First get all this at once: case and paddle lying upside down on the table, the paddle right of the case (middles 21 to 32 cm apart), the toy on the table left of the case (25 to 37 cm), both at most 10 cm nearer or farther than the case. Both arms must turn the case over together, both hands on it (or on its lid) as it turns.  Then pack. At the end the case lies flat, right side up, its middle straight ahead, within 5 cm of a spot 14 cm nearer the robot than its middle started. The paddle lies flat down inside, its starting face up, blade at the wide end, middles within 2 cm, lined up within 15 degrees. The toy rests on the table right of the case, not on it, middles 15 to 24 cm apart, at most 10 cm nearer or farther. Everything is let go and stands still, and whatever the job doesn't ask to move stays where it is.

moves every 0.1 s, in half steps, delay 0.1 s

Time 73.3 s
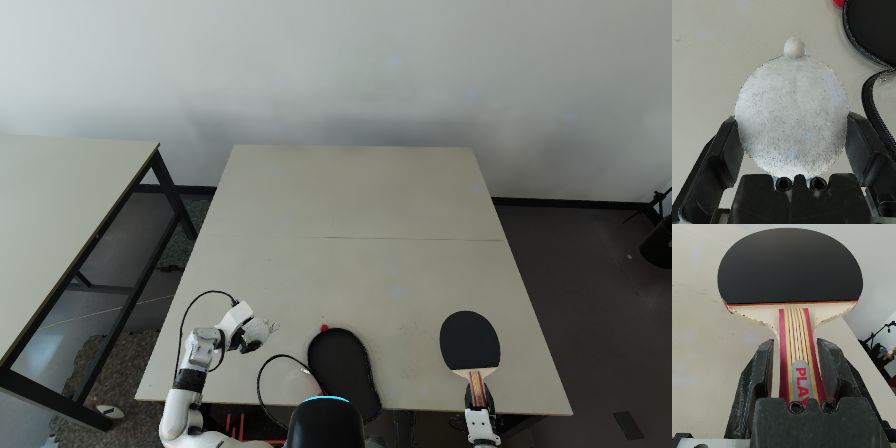C548 R588732321515503599580441490035e550725246 L445728357554573543565496424070e419695293

R496484502491496406490 L565460506512498489490
R497484500490496394490 L573464502510500490490
R496486502490496413490 L564468500510502490490
R496488502489496412490 L563478495508504493490
R499486502491496403490 L569484491508504493490
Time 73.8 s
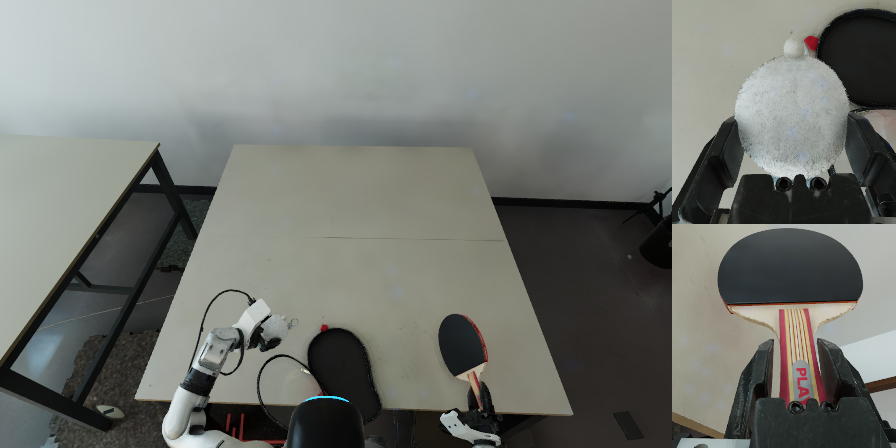C548 R588732321516503599526404499035e551725246 L458725356557569545565496424070e420697294

R497484503492496414490 L564488490505506494490
R496488502489496412490 L563490489505506494490
R500484500489498402490 L567492490507506495490
R503486500490498413490 L564488490507506495490
R502488501490498410490e494502498 L564488490505506497490
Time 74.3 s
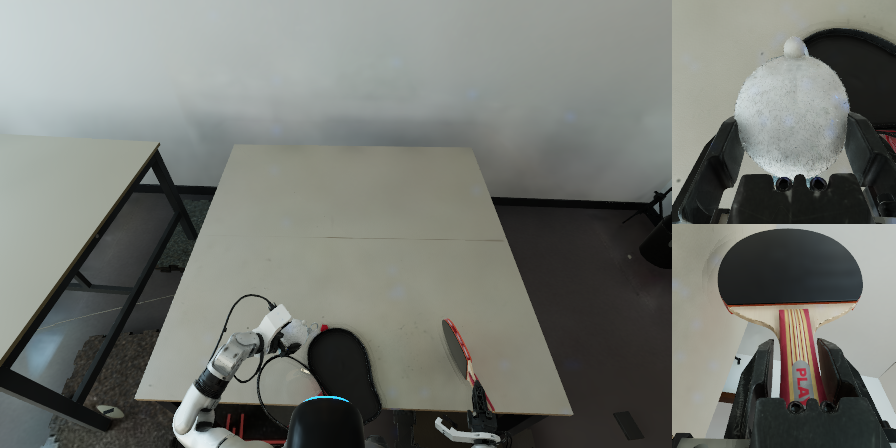C548 R587732321514503599461408509035e551724245 L472726352561567542561496421070e424702298

R497488503489496402490e497500495 L568488488507506495490
R500488503490498413490 L563490489507506495490
R499486504490498407490 L563492489507506495490
R499486504489498399490 L570490490505506497490
R496484505495498411490 L563490489505506497490
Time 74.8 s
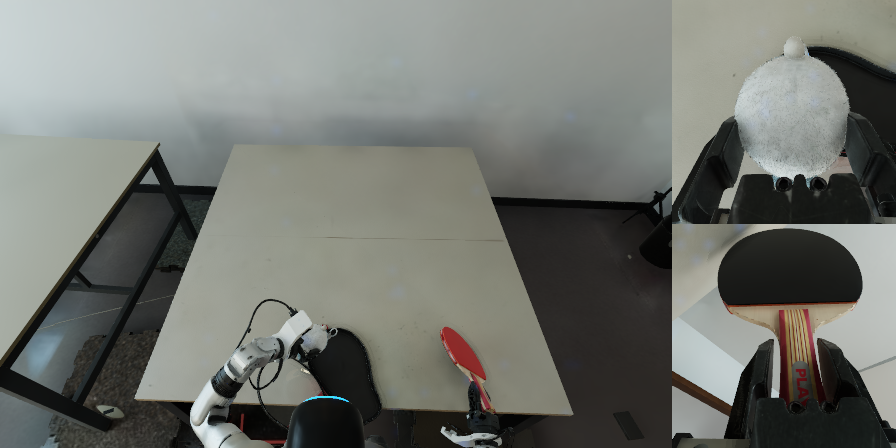C548 R588732321514506599414450515035e552721243 L486726349564565541557496418070e430707302

R496486505503498451490 L562494486505506497490
R500488500507502485490 L567498487505506497490
R506490499504504495490 L564494487504508495490e532504521
R507488501e522478502 L563498489504506498490e534500522
R506486502e525474504 L571502488
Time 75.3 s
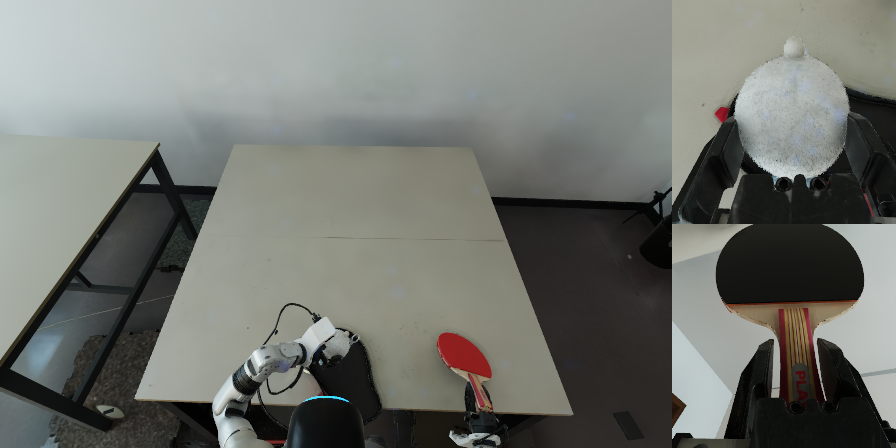C548 R587733321513504599406468514035e559713240 L498727346565564540553499415070e439711307

R507486501505502497490 L563500489501504496490
R510494498504504501490 L556504494
R506496499 L561508498
R503496500e522476508 L583510490e556506517
R502496501e525472510 L580510493e554502515
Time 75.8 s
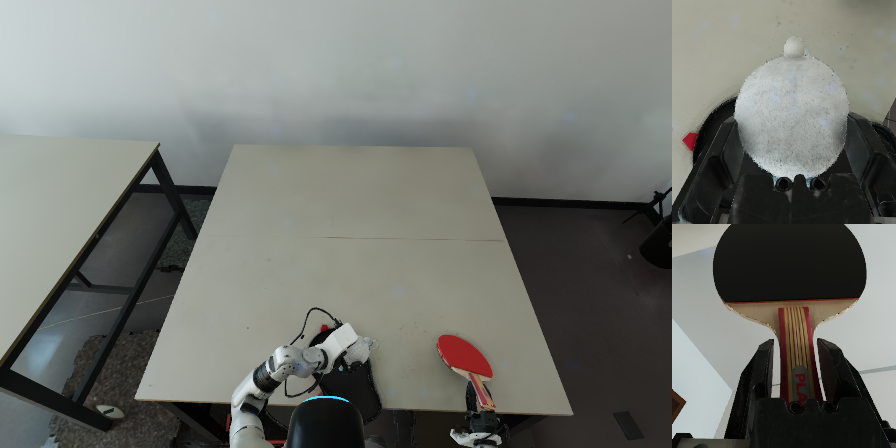C548 R587730322513501599406469513035e562710241 L514730343567564539551498414070e450714310

L576510492
R503506497 L570508490
L554504497
L534498502
Re518480509 L530496501
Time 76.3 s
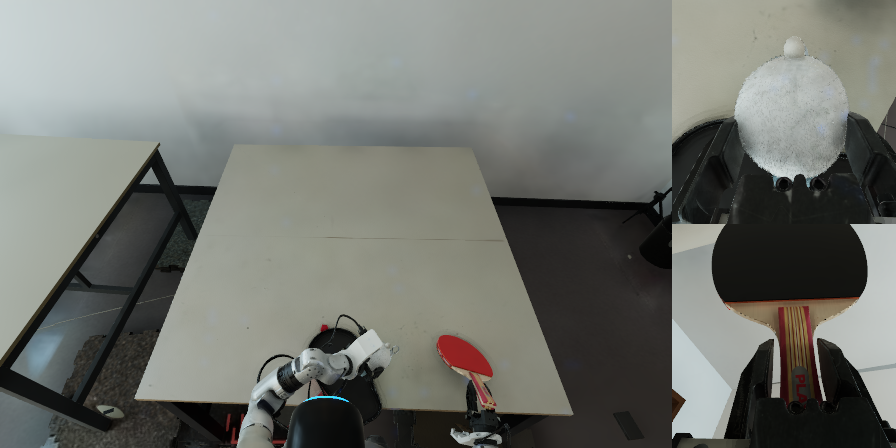C548 R588731322514501599406468513035e565707242 L525733341566565538551497414070e458715311

Re520478511 L531494499
L535494498
R501504496 L530492501
L526492500
L526492500
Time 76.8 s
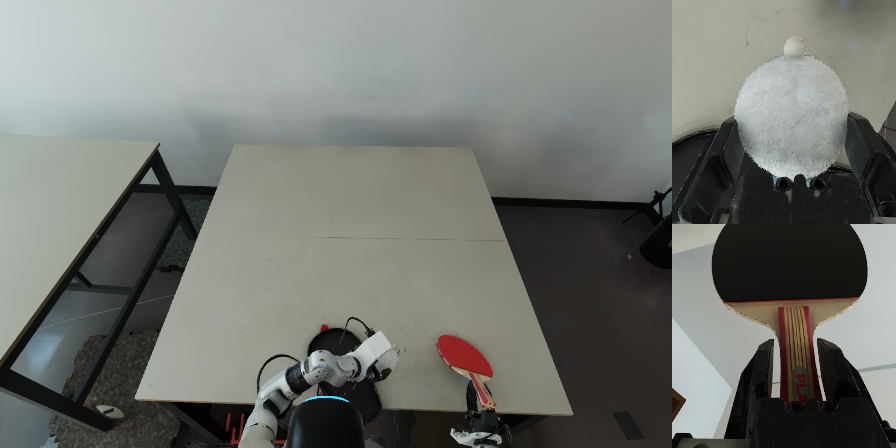C548 R588731321514501599406468513035e567705243 L530735340566565538552498414070e462715311

Re511486509 L527492498
Re512486510 L526492500
L520490501
L514488501
L513486500
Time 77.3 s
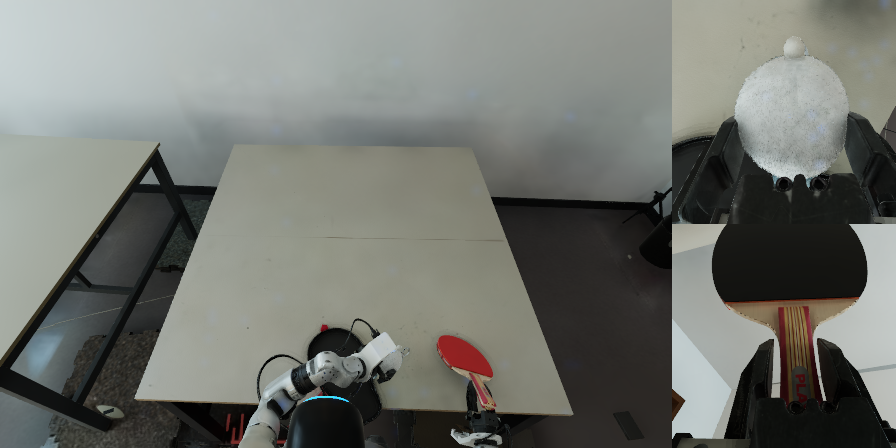C548 R588731321514501599406468513035e568704244 L532735340566565539552498415070e464715311

L511486499
L511486499
L511486499
L508488499
L506492499
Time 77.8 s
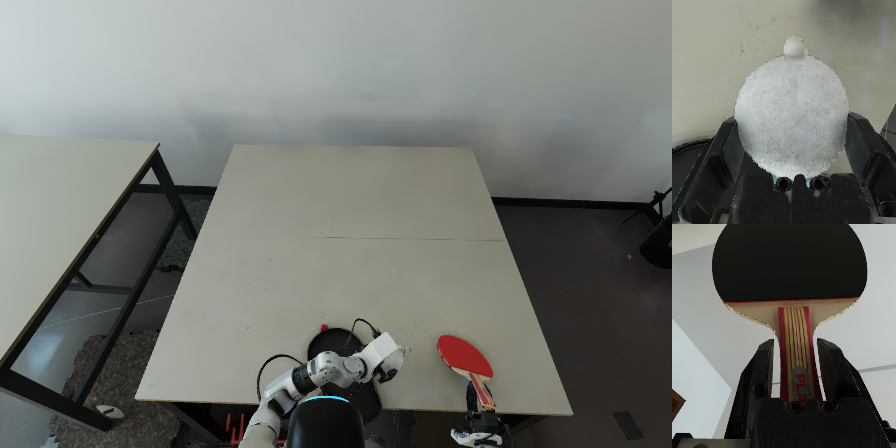C548 R588731321514501599406468513035e568704244 L533734340567564539552498414070e464715311

L504494501
L502496501
hold
hold
hold
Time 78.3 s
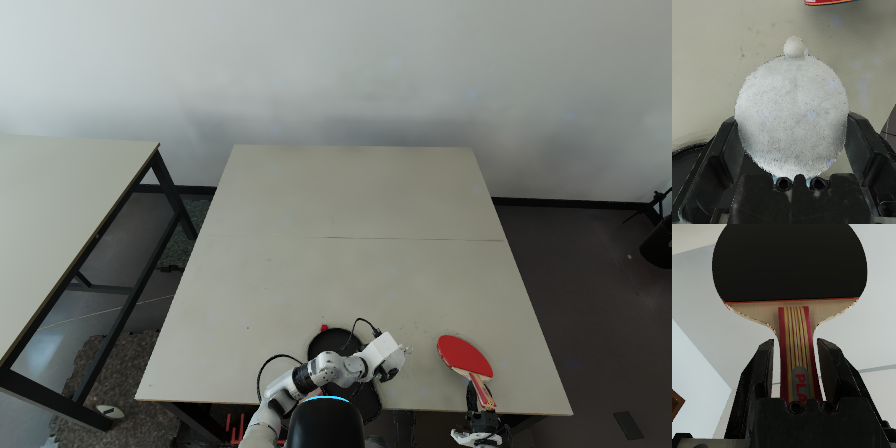C548 R588731321514501599406468513035e568705244 L533734340567563539552498414070e466714311

R501512498498502486490 L521514496
R501524496498502470490 L545528492499502502490
R501536493499502460490 L559540491497504503490
R499540489497500459490 L559544494498504506490
R500546487498500465490e494530526 L555546495498504506490
R498548486498500470490e495532529 L553546494499504504490
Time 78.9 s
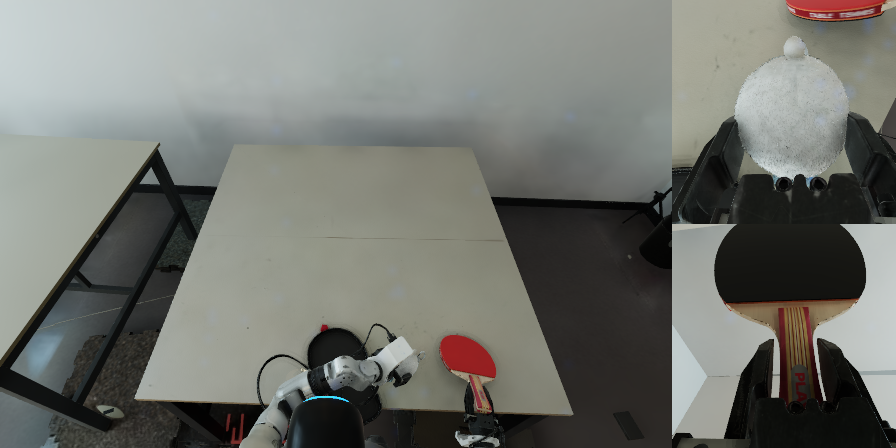C548 R588736321514496599401492513035e565712247 L546740338568564536549497413070e473714309

R498556483499502482490 L541546497501502506490
R498558480503502493490 L532542498
R499560482504500498490 L516540500
R501560483503500500490 L506538502
R501552486 L499538502
